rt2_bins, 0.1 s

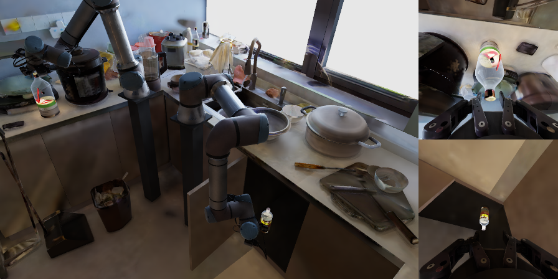R -48 -690 -354, 69 18 -70, -26 97 0, 62. L -371 582 254, 12 70 -71, -99 17 -1, 48. Camera -960 -1035 897, 65 47 -60, 60 -80 2

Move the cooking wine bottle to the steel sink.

0 128 128 128 128 128 128 74 128 128 128 128 128 128 220
